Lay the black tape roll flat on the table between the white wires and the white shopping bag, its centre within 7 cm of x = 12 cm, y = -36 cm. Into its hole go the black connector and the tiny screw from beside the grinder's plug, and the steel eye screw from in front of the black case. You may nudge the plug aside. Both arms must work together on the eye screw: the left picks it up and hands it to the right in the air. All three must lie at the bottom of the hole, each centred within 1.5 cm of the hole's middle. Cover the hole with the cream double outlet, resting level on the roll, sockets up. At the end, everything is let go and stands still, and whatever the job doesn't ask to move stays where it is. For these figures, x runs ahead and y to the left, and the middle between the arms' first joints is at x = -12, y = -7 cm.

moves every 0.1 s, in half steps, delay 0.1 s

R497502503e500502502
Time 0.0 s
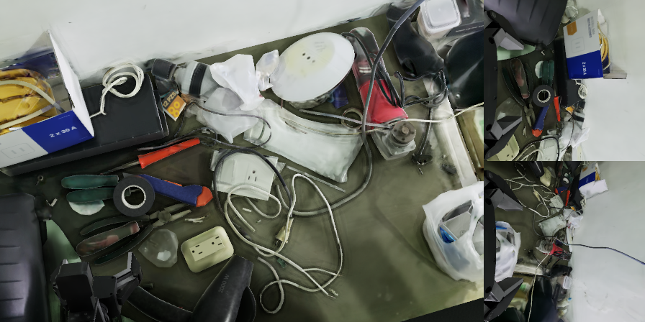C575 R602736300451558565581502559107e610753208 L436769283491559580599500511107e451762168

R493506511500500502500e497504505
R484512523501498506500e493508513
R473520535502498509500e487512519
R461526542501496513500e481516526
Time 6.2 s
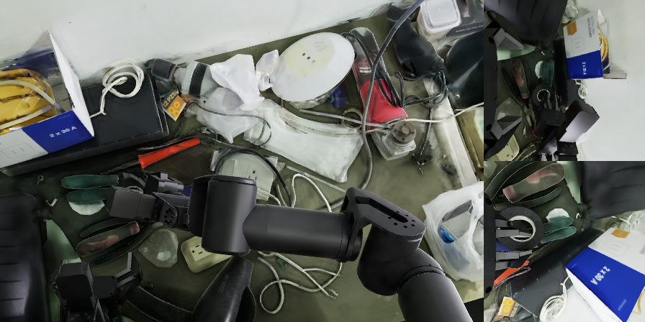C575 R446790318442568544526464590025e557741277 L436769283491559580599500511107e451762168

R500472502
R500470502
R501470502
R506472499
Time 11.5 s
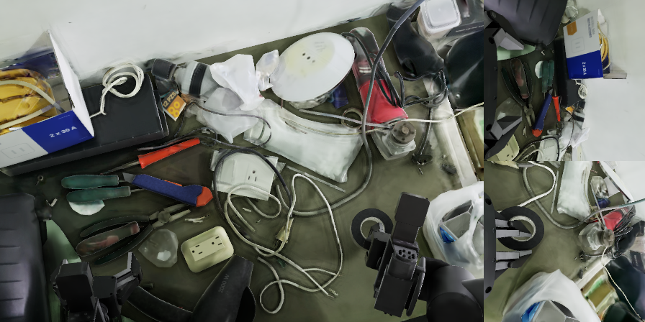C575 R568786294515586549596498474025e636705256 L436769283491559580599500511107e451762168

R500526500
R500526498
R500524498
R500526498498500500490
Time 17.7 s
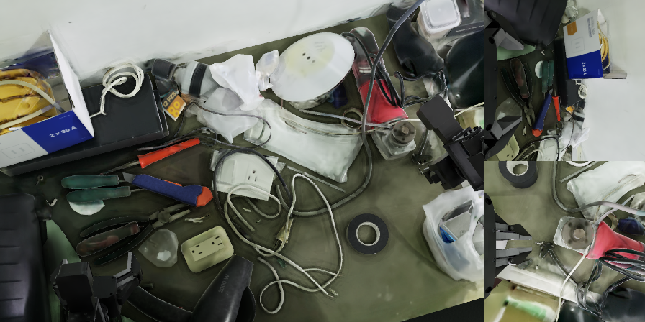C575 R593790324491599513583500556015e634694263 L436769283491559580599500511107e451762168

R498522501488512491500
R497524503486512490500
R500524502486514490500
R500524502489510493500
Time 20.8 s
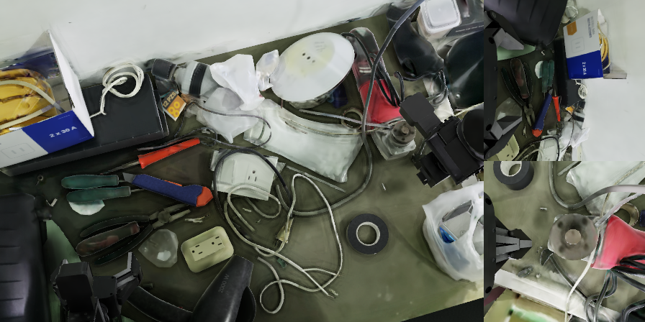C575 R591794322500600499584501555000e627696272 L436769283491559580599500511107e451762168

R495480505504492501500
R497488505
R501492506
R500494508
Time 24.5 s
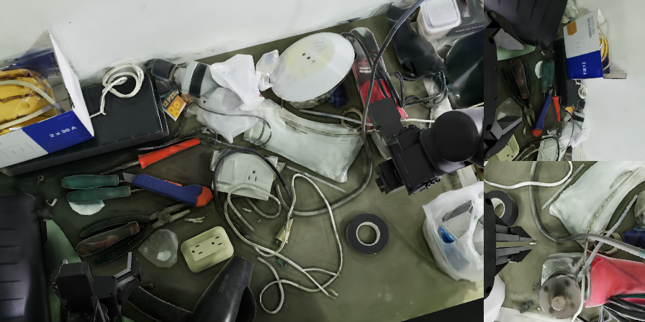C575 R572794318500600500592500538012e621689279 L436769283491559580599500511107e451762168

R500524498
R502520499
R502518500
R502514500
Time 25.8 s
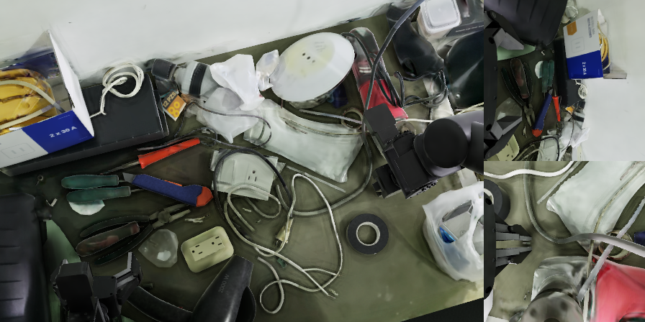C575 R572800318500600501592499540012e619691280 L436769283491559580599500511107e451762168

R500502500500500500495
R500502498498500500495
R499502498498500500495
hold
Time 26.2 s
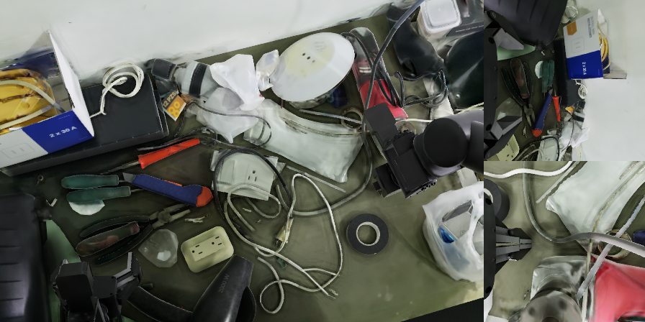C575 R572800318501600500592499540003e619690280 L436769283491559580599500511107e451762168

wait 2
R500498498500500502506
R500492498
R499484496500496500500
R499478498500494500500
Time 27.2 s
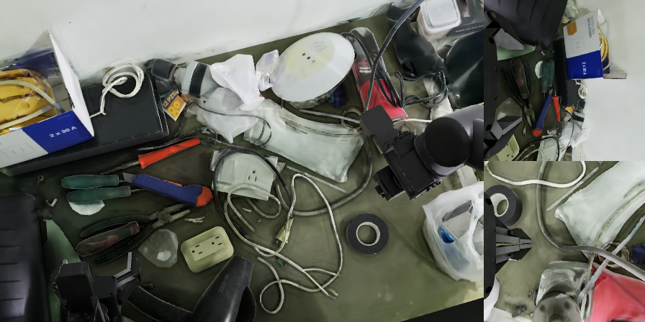C575 R572794315501600500586500551003e620688279 L436769283491559580599500511107e451762168

R493478496502486500500
R496482499502488500500
R498488500500494500500
R497494503
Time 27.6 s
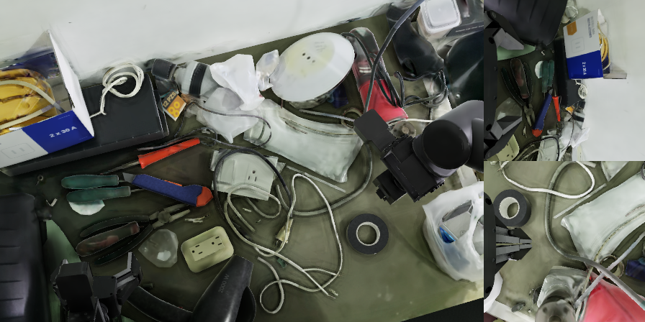C575 R571791314500600500582500558003e620687279 L436769283491559580599500511107e451762168

R499496504
R501498504
R501498504
R501498504
R501498504
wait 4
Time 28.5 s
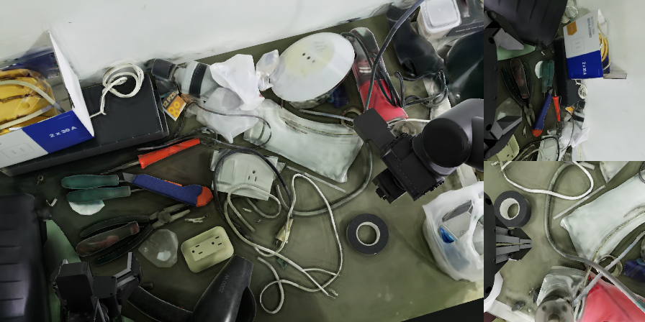C575 R571791315501600500582500558003e621687279 L436769283491559580599500511107e451762168

R486502472500490500500e505506495
R460506414498470500500e513520489
R442504368498456501500e516530483
R452498387497462503500e514526487
R477498445497482503500e508512494
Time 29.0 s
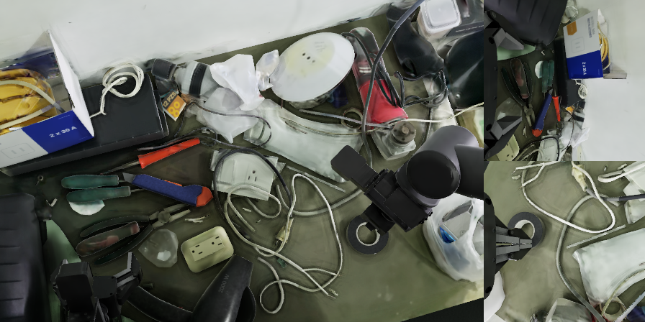C575 R562791296501600500565499576003e622690277 L436769283491559580599500511107e451762168

R493500486
hold
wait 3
R499504496
R499508496
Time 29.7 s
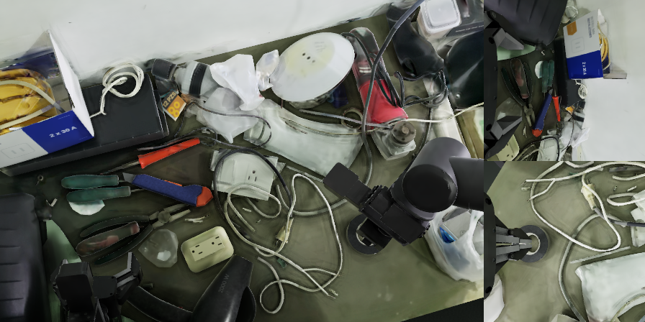C575 R561791294500600500564500577003e623691277 L436769283491559580599500511107e451762168

R499514496
R497518495
R499520496
R501520496
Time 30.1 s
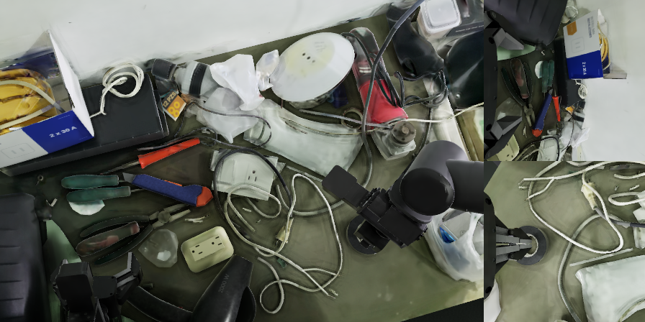C575 R561794294500600500564500577003e622692277 L436769283491559580599500511107e451762168

R501518496
R500516498
R502512500
R502510499
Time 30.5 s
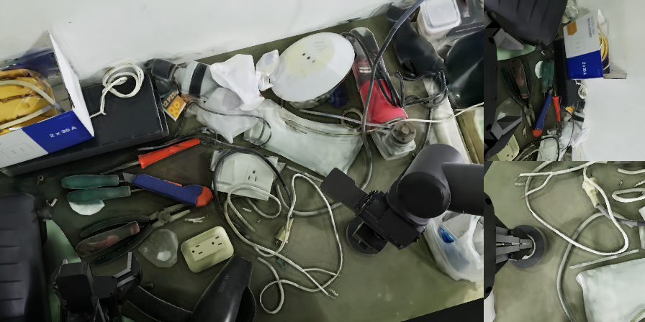C575 R561797293500600500564500577003e622694278 L436769283491559580599500511107e451762168

R500506498500502500514
R500502498500500500507
hold
hold
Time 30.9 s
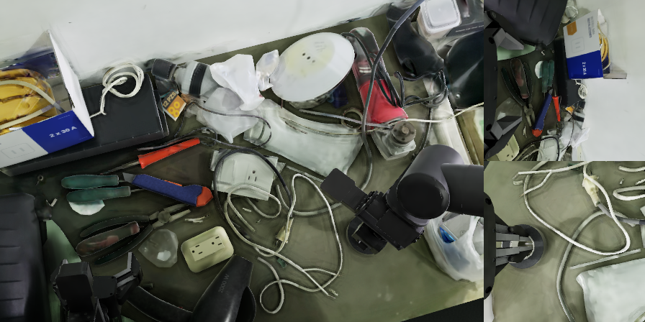C575 R561798293500600500564500577009e622694278 L436769283491559580599500511107e451762168

hold
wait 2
R500496500
R500490500
R500482502
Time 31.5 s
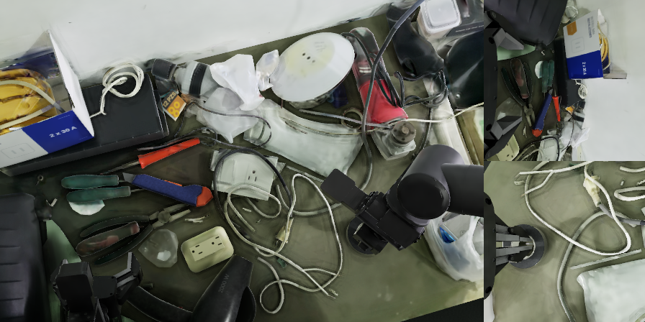C575 R561797293500600500564500577009e622693278 L436769283491559580599500511107e451762168

R499478504
R497476512500496500508
R496478516500492500507
R493478519502492500513
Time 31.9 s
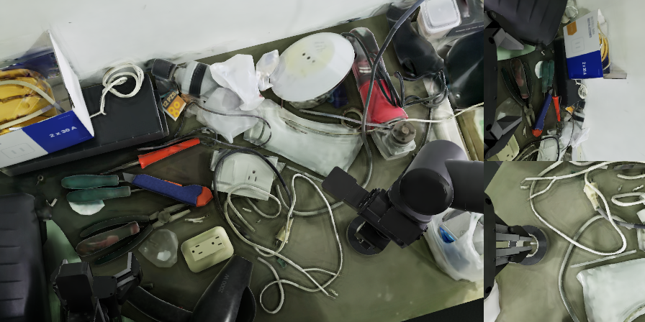C575 R561793294500600499562501579014e622692277 L436769283491559580599500511107e451762168

R493478519502492500509
R494482517502492500509
R494488515502494500505
R498494510
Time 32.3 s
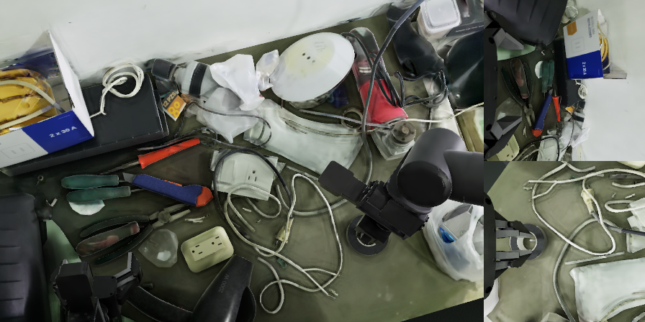C575 R560789296500600499557501582026e621690278 L436769283491559580599500511107e451762168

R499496506
R499498504
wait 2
R501500506e498498501
R508504516502502500500e500496500
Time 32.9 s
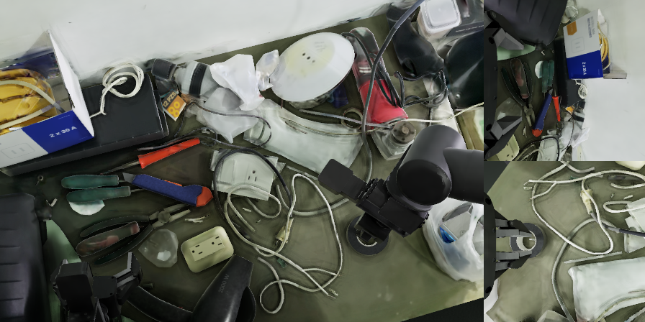C575 R560789297500600500557500582026e621689279 L436769283491559580599500511107e451762168

R519510531502504500500e502492499
R532514545503506503500e505488495
R544516556505506503500e508484494
R557514561504504501500e508482492
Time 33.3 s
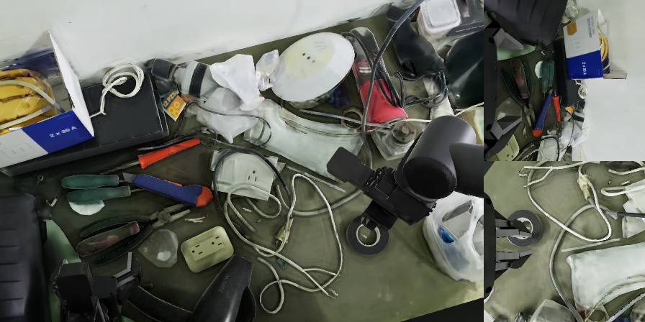C575 R566792306497600502559500581026e622687278 L436769283491559580599500511107e451762168

R566510566504504501500e508482492
R576504566e509480488
R586500562e512480486
R589496557500500498500e512482486
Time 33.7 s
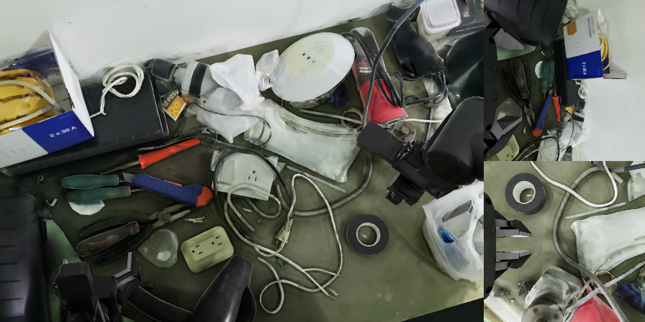C575 R580793319497600503560499580026e623684276 L436769283491559580599500511107e451762168

R591492547500498498500e512482486
R589488539499498496500e512484486
R584486527497498495500e509488488
R567486519497498497500e507490489
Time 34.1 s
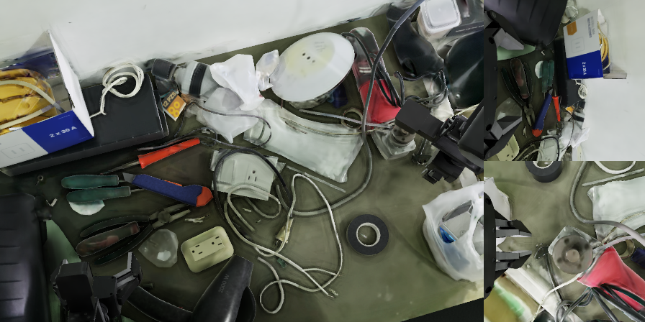C575 R598791327499600502557499582026e625681273 L436769283491559580599500511107e451762168

R553490511497500497500e506492491
R531494508e503496497
R514498503e500498498
R504500501
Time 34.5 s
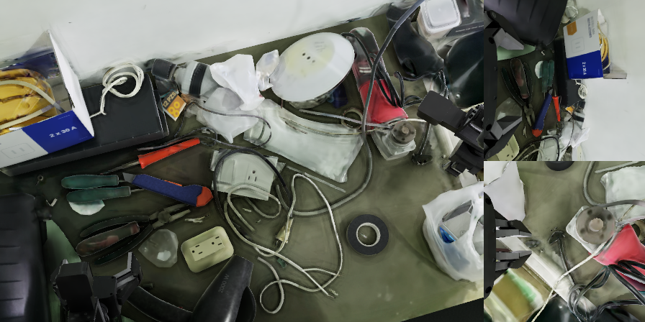C575 R605790328500600500557500582026e626679272 L436769283491559580599500511107e451762168

hold
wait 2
R502504500500498500500
R500508498500496500500
R500516498499492498500
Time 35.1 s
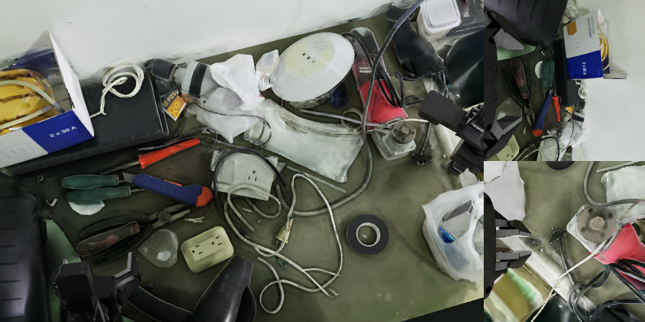C575 R605790329500600501556500583026e626679272 L436769283491559580599500511107e451762168

R500522498499488498500
R503526497498488500500
R503528495498490500500
R503526497500494500500
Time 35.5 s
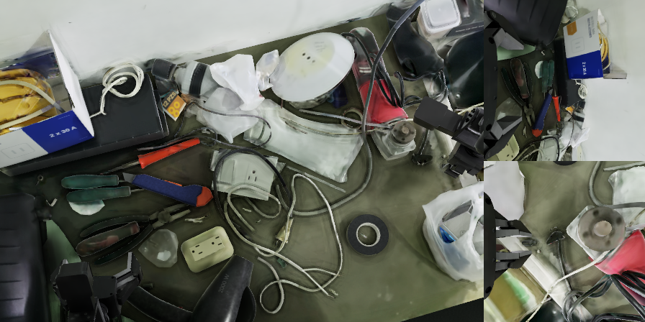C575 R605795329500600500549500587026e625680274 L436769283491559580599500511107e451762168

R501524496
R502516499
R500510500
R500510502
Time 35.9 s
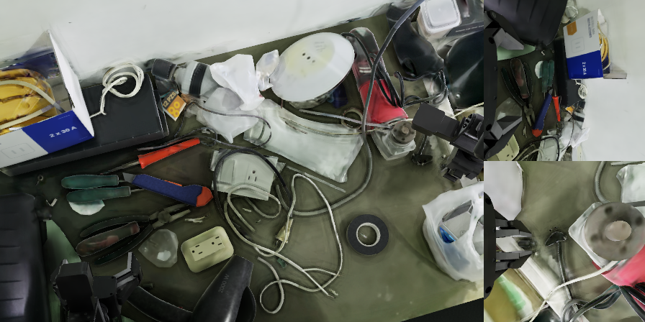C575 R606798328500600500548500588026e624682275 L436769283491559580599500511107e451762168

R500510502
R500506500
hold
hold
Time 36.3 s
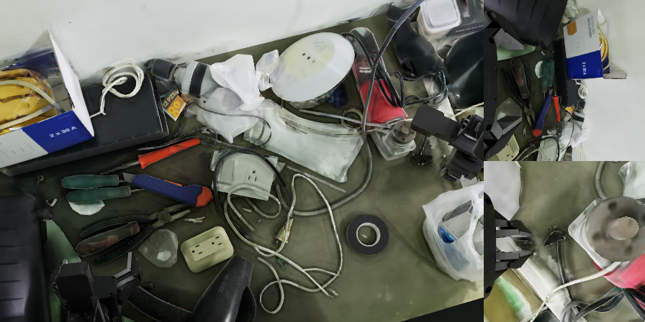C575 R606799328500600500548500588026e624682275 L436769283491559580599500511107e451762168

R498500501500498498494
R498500501500498498494
R498500500500500500488
R500502498500500500488
R500502500500500500490
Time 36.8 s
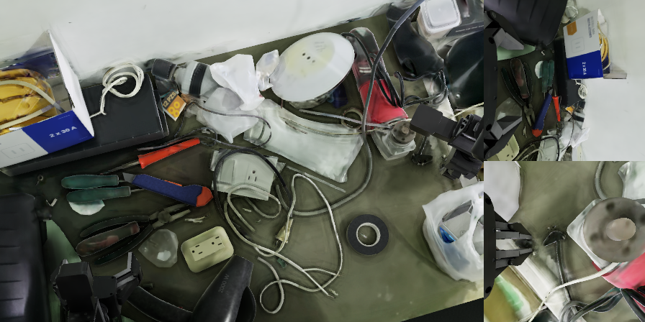C575 R606799328501600500548500588013e624682275 L436769283491559580599500511107e451762168

R500500500500500500493
R500500500500500500493
R500500500500500500495
R500500500500500500495
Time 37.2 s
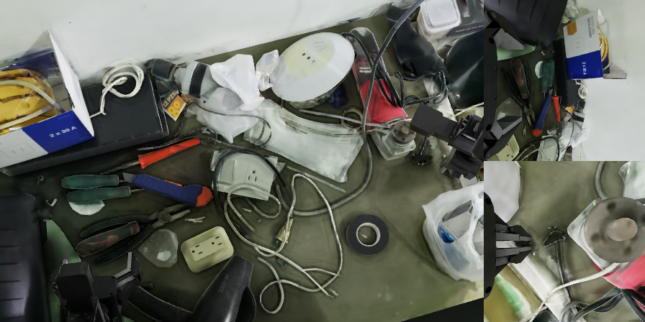C575 R606799328501600500548500588012e624682275 L436769283491559580599500511107e451762168

R500496500500500500504
R500492500
R500486500500502500500
R500482500500504500500
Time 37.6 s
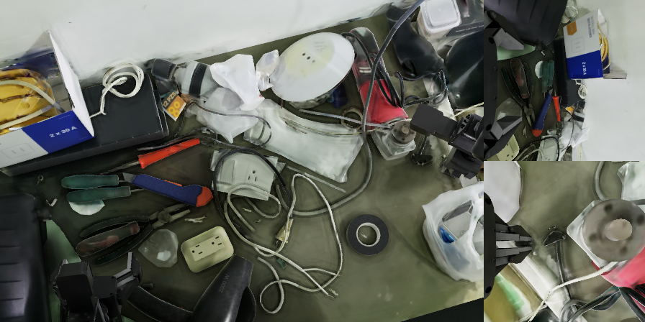C575 R606798329501600500548499588012e624682275 L436769283491559580599500511107e451762168

R500478500500512500500
R500476498500516500500
R499476504500518500500
R497476503500518500500
